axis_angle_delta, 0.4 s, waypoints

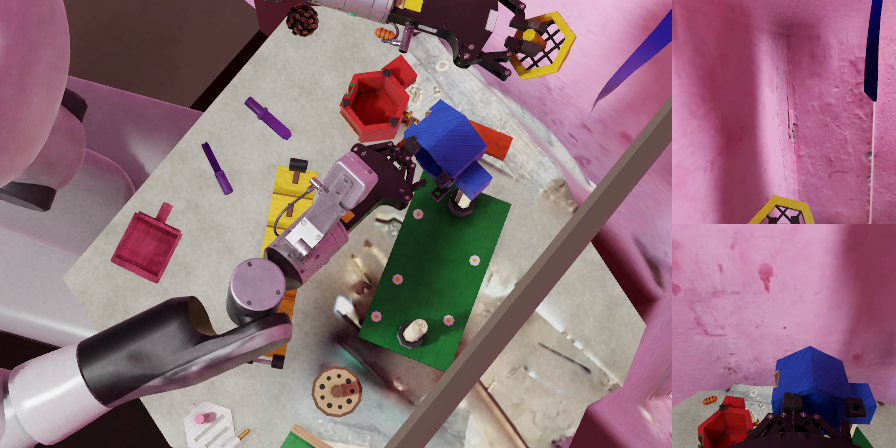R 455 107 184, 45 86 -23, 89 -46 0, 0. L 533 187 398, 99 2 -10, 2 -100 -1, 13. Camera 459 -202 1343, -5 17 -98, 96 29 0

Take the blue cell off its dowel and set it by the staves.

right position: -0.1 0.5 -0.2; rotation: 0.73 -0.03 -0.68 0.7
left position: 0.0 0.0 0.0; rotation: 0.31 0.81 -0.50 0.1; gripper: 0.0
